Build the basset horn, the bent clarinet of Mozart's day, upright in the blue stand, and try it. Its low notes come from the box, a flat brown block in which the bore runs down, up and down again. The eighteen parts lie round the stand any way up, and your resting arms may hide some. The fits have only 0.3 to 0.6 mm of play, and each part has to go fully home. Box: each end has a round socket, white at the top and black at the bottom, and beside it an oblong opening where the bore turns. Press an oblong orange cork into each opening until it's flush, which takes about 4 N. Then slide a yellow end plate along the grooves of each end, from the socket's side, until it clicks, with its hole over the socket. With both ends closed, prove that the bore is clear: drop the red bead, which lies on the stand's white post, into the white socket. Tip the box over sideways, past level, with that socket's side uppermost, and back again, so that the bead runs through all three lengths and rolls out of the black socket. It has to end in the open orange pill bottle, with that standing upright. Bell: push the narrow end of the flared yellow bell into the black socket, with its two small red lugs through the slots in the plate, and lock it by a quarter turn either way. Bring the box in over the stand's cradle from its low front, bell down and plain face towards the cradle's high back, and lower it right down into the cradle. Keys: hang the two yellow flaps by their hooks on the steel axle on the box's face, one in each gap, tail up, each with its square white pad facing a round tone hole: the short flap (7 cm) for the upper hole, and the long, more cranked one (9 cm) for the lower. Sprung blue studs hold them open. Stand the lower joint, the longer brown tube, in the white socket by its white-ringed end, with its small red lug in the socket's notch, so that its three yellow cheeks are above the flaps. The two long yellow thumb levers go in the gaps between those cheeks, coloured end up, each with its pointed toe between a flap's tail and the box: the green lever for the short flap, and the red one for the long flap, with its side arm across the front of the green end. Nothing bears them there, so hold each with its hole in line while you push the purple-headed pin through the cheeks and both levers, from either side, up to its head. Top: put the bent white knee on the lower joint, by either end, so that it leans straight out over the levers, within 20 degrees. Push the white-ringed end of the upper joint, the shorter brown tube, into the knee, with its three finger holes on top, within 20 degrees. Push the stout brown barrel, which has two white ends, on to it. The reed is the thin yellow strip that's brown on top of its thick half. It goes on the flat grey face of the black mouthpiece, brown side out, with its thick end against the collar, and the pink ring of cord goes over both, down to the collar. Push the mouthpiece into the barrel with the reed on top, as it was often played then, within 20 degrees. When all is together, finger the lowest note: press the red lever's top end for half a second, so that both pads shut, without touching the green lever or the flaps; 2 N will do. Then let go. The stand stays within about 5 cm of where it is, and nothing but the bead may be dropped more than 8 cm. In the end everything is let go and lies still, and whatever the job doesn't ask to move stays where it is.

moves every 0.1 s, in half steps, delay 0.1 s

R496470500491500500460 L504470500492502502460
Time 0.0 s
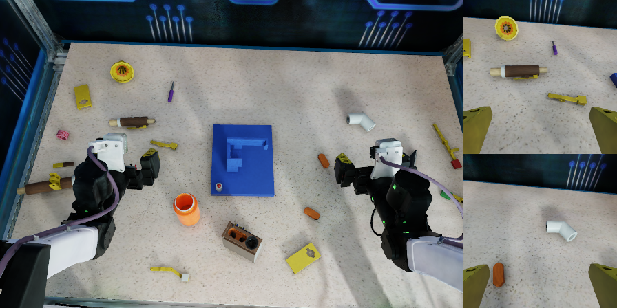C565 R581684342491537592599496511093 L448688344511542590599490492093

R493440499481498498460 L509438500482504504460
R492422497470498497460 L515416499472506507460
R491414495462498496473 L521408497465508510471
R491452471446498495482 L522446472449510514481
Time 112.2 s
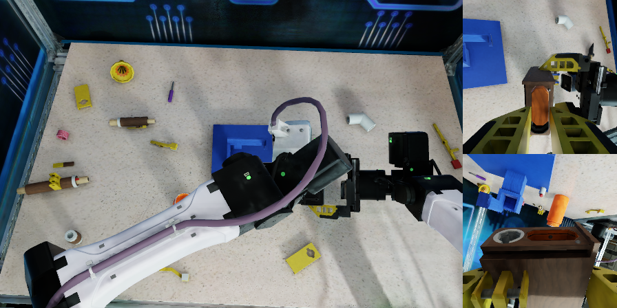C565 R544668316407535513499532405076 L537649312536581547593466487015

L495492494
L496492495
L496492495
L496492495
L496492495
L497492495
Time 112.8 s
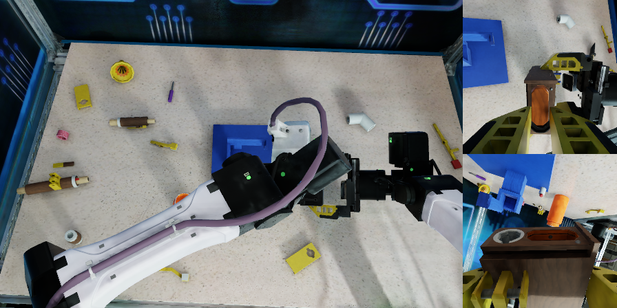C565 R544668316407535513499532405076 L537650312535581546594467487015

L496492497
L496492497
L496492497
L497492499
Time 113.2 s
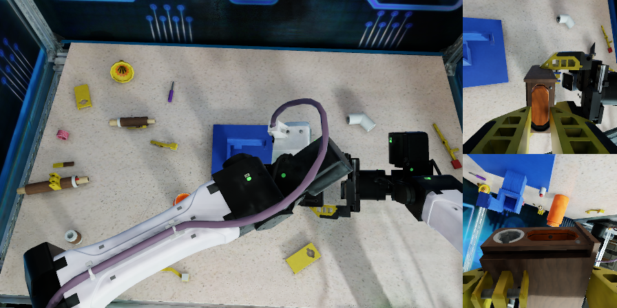C565 R544668316407535513499532405076 L537649312535581547594467487015

L497496499
hold
hold
hold
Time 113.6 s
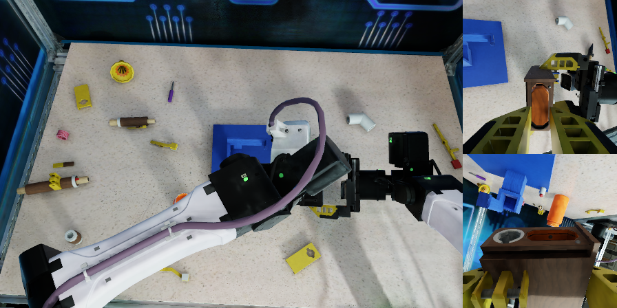C565 R544668316407535513499532405076 L536648312536581547593466487015

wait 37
L503502501
L504504503
L505508506
L506512508
L507514510
L509514509
L511512510
L514510511
L514510511
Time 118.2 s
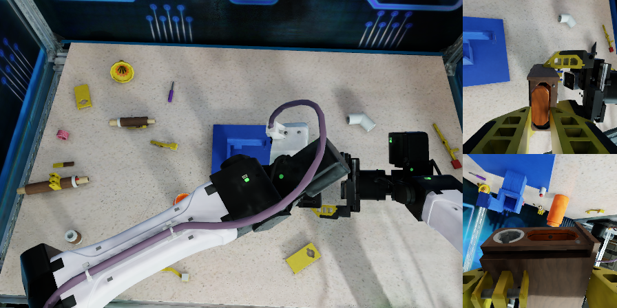C565 R544668316407535513499532405076 L536650311535582546594468487015

L515510513
L512512512
L512512512
L512512507
L515506504
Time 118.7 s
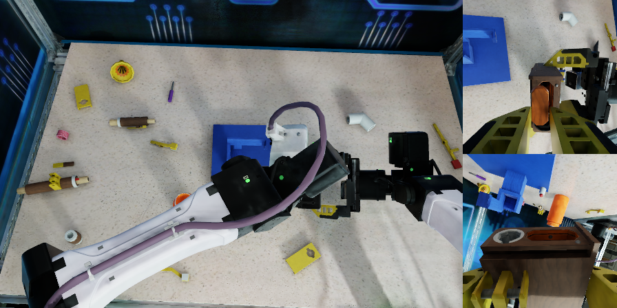C565 R544668316407535513499532405076 L536651311534582546594468487015

L517502503502500495490
L518498505502500495490
L517496507504500494490
L520496508504500494490
L517496512504500494490
L513496514502498495490
L513496514502498495490
L515498513502498495490
L514498511502500495490
L514498511502500495490
L514498511502500495490
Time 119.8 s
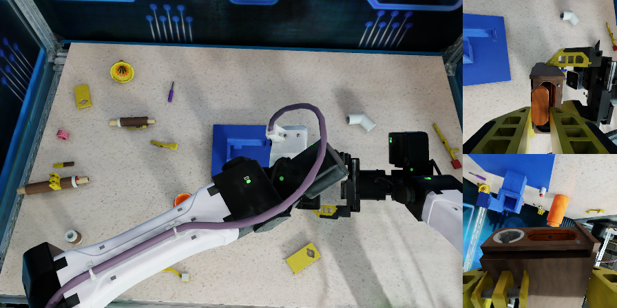C565 R544668316407535513499533405076 L536652311534582546594468487015

L514500506
L512502506
L509502505
L505502502
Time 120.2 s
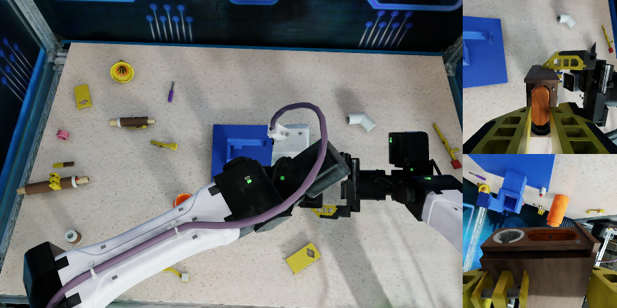C565 R544668316407535513499533405076 L537652312535581547593467487015

hold
L503494501
L503494501
L500496500
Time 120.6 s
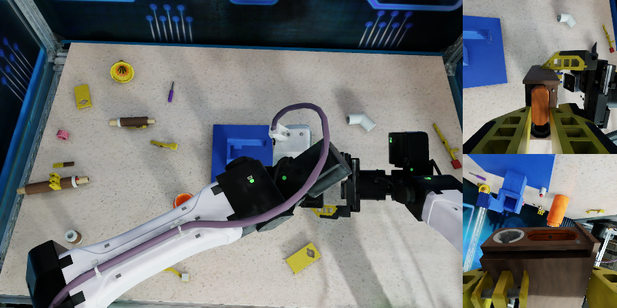C565 R544668316407535513499533405076 L538652312535581547593467487015

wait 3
L498498501
L499496503
L497498504
L494500505
L494506501
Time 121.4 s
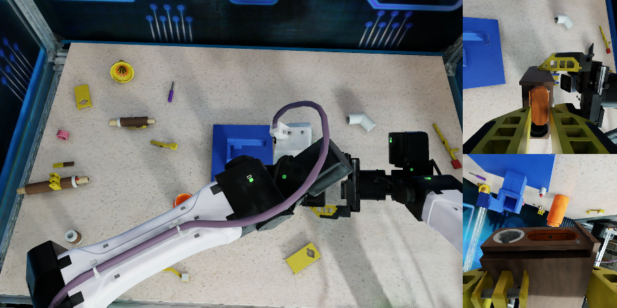C565 R544668316407535513499533405076 L538651313536580547593466487015

L496508495
L498506492
L500506491
L499506494
L500504496
L497504499
L495504503
L496506502
L497506499
L497506499
L497506499
L497506499
L497506499
L497506499
L499506498
L497506499
L497506499
L497506499
L497506499
L499506498
L497506499
L497506499
L497496493
L495488489
L493488490
L493488490
L492488493
L492488493
L492488493
L492488493
L492488493
L493486495
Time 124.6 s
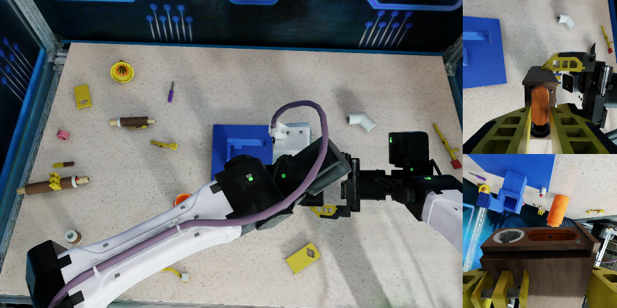C565 R544668316407535513499533405076 L537652312535581546593467487015

L497482499
L502482499
L503482501502500495490
L503484501
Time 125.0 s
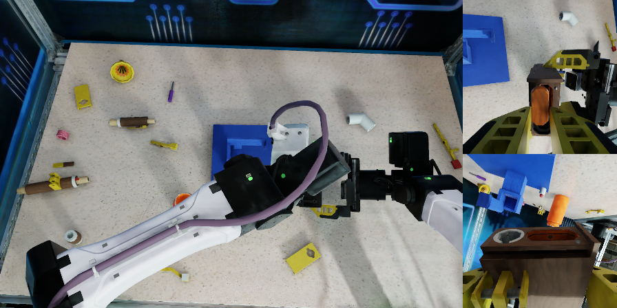C565 R544668316407535513499533405076 L536652312534582546594468488015

L502488499
L502490499
L500494500
L499494498
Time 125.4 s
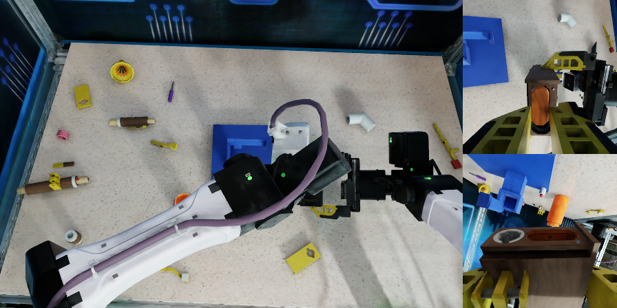C565 R544668316407535513499533405076 L537651312535582546594467488015

L499494498
L500494500
hold
hold
hold
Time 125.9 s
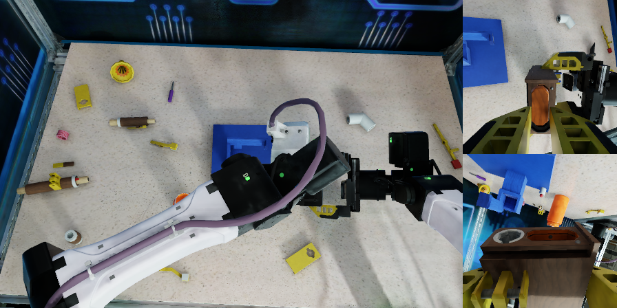C565 R544668316407535513499533405076 L537650312536581546593466487015

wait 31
L503502501
L506502504
L506504504
L506508504
L504516503
L504518505
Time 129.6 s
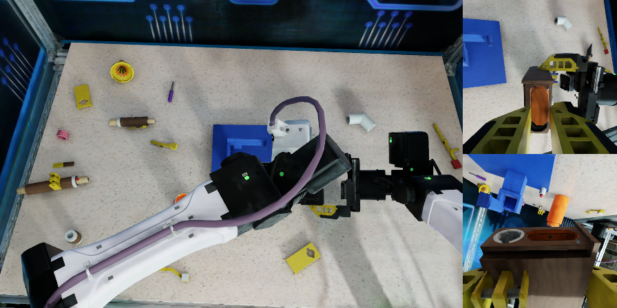C565 R544668316407535513499533405076 L537649312537580547593465487015

L505520506
L504520509
L503522507
L501524506
L501526502
L501528497
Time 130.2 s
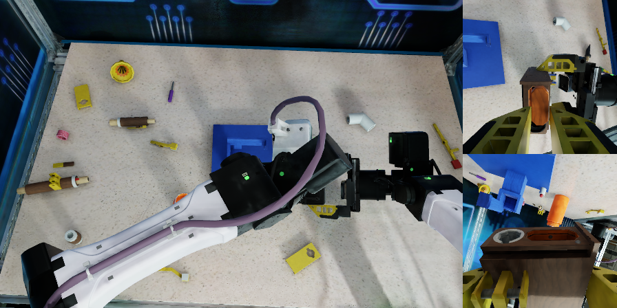C565 R544668316407535513499533405076 L538648312538580547592464487015

L500530496
L502530495
L501530497
L500530500498500505490
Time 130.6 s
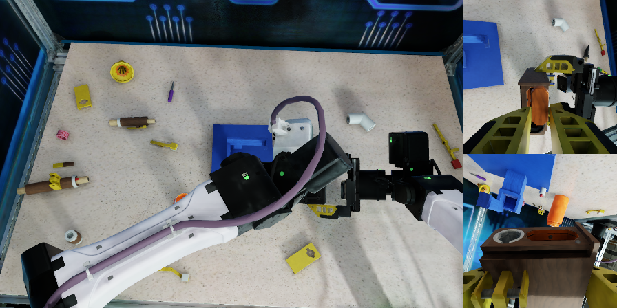C565 R544668316407535513499533405076 L538648313538580547592464487015

L497530504498500505490
L496530506498498505490
L494532505497498508490
L494534501497500508490
L496534500497500508490
L496534500497500508490
L496534500497500508490
L496534500497500508490
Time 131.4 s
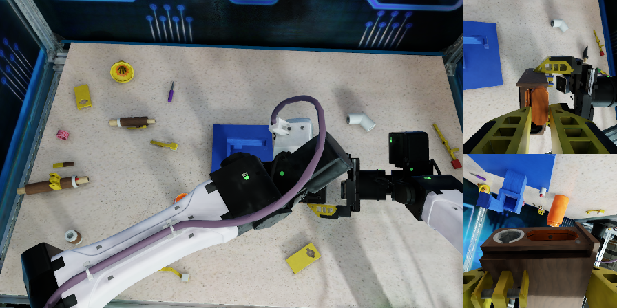C565 R544668316407535513499533405076 L538648313539579547592463487015

L496530500498500505490
L498520501
L501512502
hold
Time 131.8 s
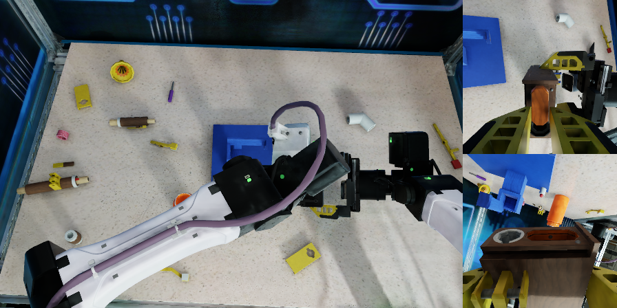C565 R544668316407535513499533405076 L538652312537581546593465487015

hold
hold
hold
hold
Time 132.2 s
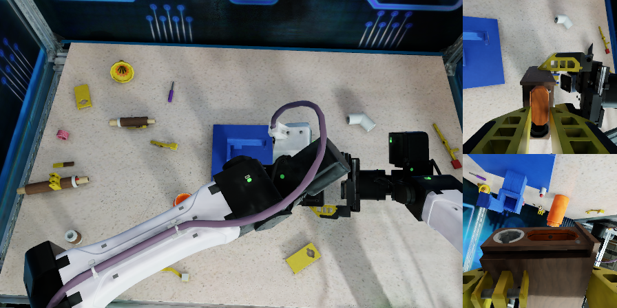C565 R544668316407535513499533405076 L538651313537580547593465487015

L496502500
L496500500499500503490
L494502501
L492502502
L493504499
L493504495
L497502493
L499498494
L498496496
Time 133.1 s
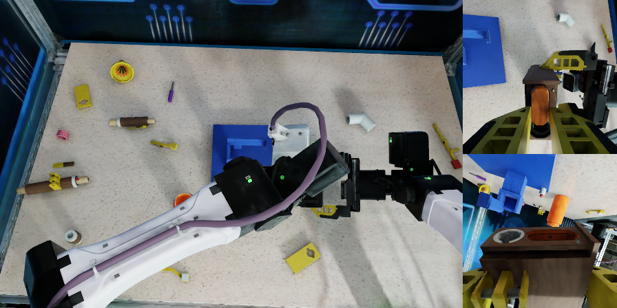C565 R544668316407535513499532405076 L538653312536581546593465487015

L499496498
L496494502
L494494505
L495496504
L498496501
L498496501
L498496501
L498496501
L498496501
hold
L498496501
L498496501
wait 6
L500498500
L500500500
L503502501
L503504501
L504508503
L504510505
L504510505
L504510505
L506510504
L506510504
L505510502
L504508503
L504510503
L504508503
L504508503
L501508502
L500508500
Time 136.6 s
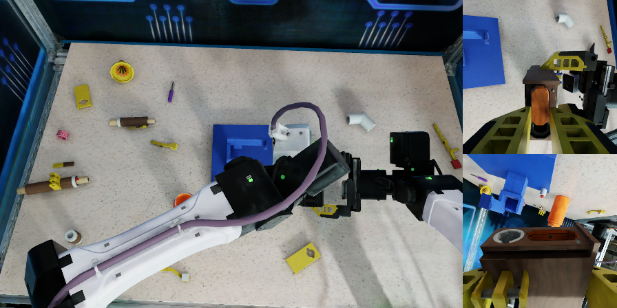C565 R545668317407535514498532405076 L538653313537581546593465487015

L502506499
L500506500
L500506500
L500506500
L501504497
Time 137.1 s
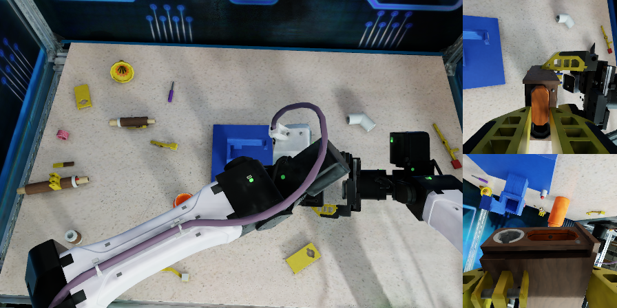C565 R545668317408536514498532405076 L538653313537581547593465487015

R498498496 L501504497
R498498496 L501504497
R498498496
R498498496
R498498496
R498498496
R498498496
R496498497
R496498497
R498498496 L499496498499500498514
R498498496 L500490496499500498507
L498484496489504501505
R501504502 L495474494479510501500
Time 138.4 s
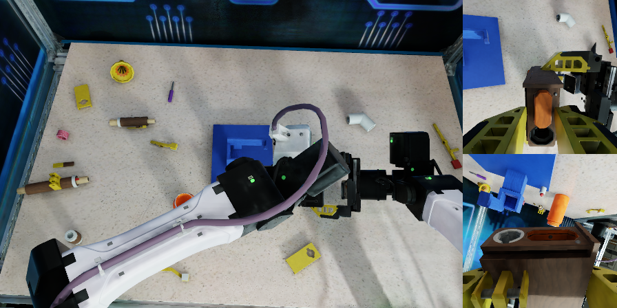C565 R544668316407534513498533406076 L538654313536581546593466487024

R501504502 L492470493469514504500
R501504502 L490466489464518504500
R502504504 L486470485490552520500
R502504504 L483476479516588534500
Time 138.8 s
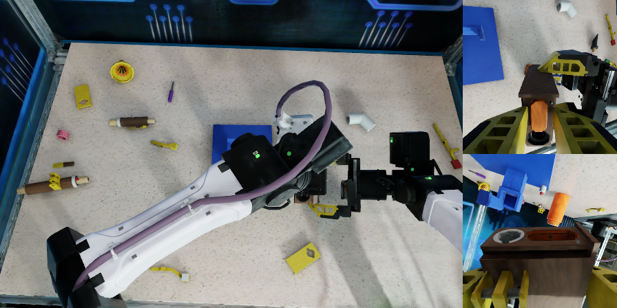C565 R544667316407533513499533406076 L539652315536586535593466486022

R502506504 L482478476539616544500
R504506505 L485476478549630547500
R504506505 L486474485554636547500
R504506505 L486474485557644550500
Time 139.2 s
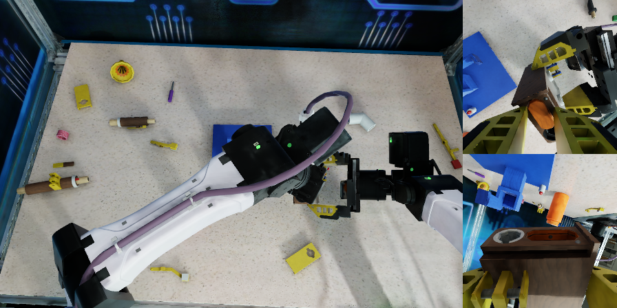C565 R544667316407534513499533406076 L538653314536588531579489439023

R504504505 L485476483559648554500
R504502503 L484476481560650555500
R504502503 L486474485543608539500
R504502503 L489472486526568523500
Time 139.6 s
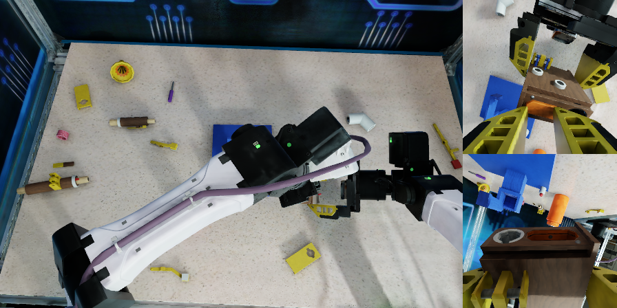C565 R544668316407534513499533406076 L538653315535589530521524405022

L489470487511536510500
L491470486506518504500
L491468486503510501500
L491470486
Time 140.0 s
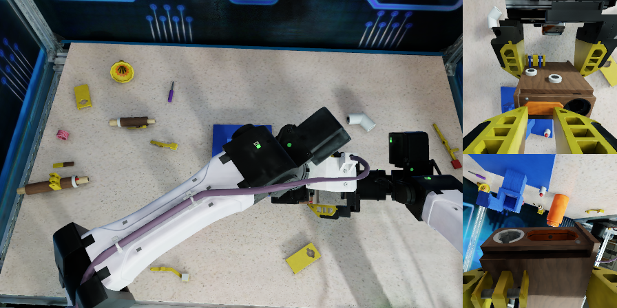C565 R544668316407534513499533406076 L537653315535589530499532405022

L492468488
L496474491
L497482493
L497486493
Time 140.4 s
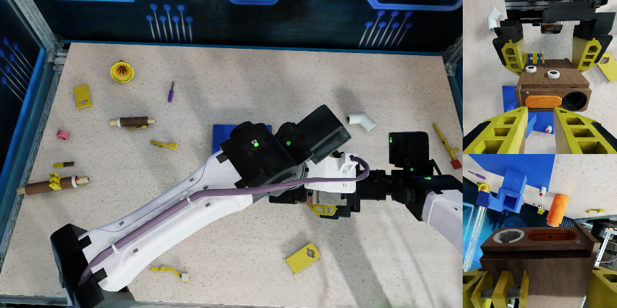C565 R544668316407534513499533406076 L536652314534589530497533406022

L498486496
L499484498
L499484498
L499484498
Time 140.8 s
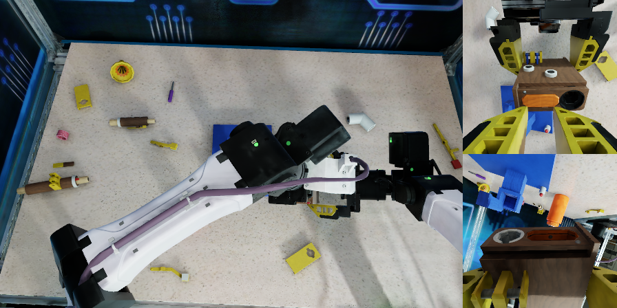C565 R544668316407534513499533406076 L536652314534590529497532405022

L499486498
L500486500
L500488500
L500494500
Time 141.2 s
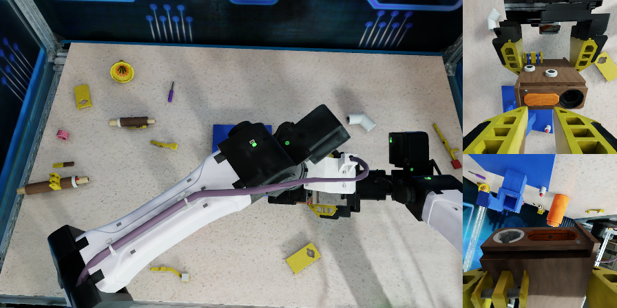C565 R544668316407534513499533406076 L536650314535589529497532405022

hold
hold
L500504500
L501504502
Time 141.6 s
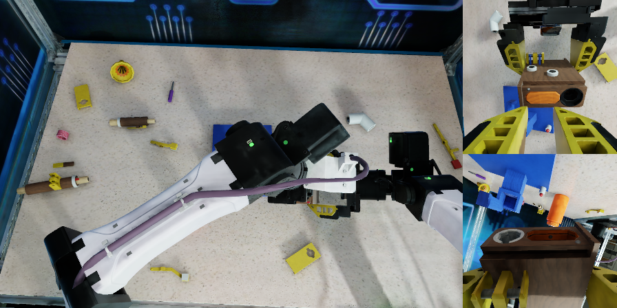C565 R544668316407534513499533406076 L536649313536589530497533406022

L501504502
L501504502
L500504500
L500504500
L500504500
L501504502
L500504500
L500504500
L500504500
L500504500
L500504500
hold
L501504502
L501504502
L500504500
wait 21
L502502499
L505504496
L505508497502500499500
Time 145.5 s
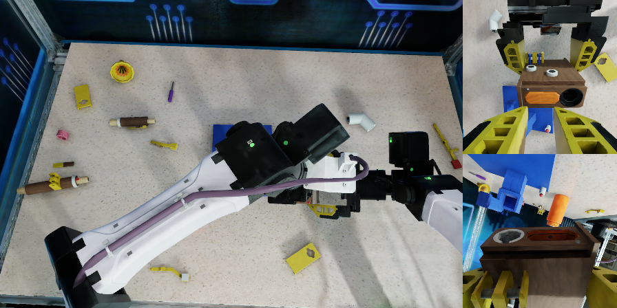C565 R544668316407535513499533406076 L536650313536589530498533405022

L506512499
L509510500
L510502502
L511500504505500497500
